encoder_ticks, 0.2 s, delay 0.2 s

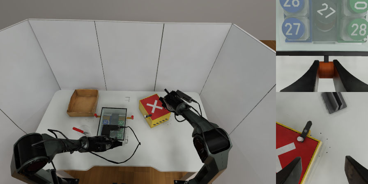R joints 19 98 -73 -27 54 72, 395 -259 196, 37 -24 -90, -62 -78 -5, 59. L joints -54 96 -39 38 30 -85, 223 107 91, 38 -2 -93, -4 -100 0, 18. Camera -103 -45 923, 65 -1 -76, 1 -100 2
2259,3168,1218,1739,2662,2867,59,1438,3145,1600,2479,2393,1077,18

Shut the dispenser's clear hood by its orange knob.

2259,3168,1218,1739,2662,2867,60,1448,3175,1605,2506,2362,1052,0
